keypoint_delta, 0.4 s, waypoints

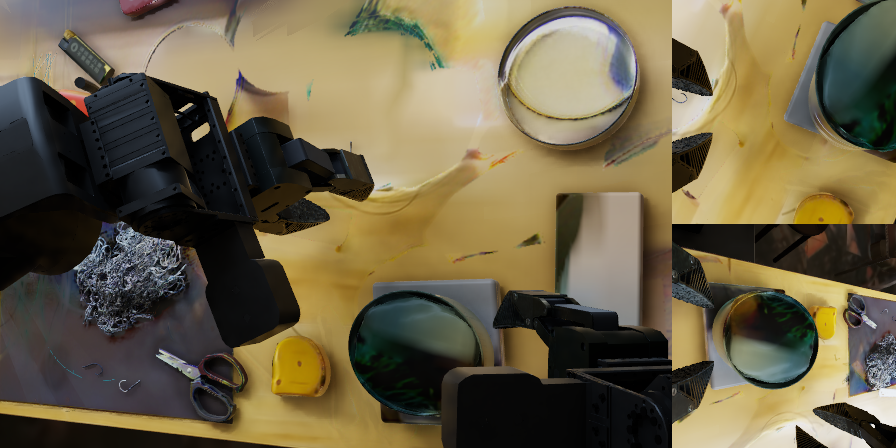R -159 661 -87, -64 77 1, 1 0 100, 51. L -310 687 41, 9 99 -8, -90 4 -42, 36. Camera 718, -41 91 3, 91 42 0

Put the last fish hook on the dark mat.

R500500500500500505500500496 L508510535486498516483503500
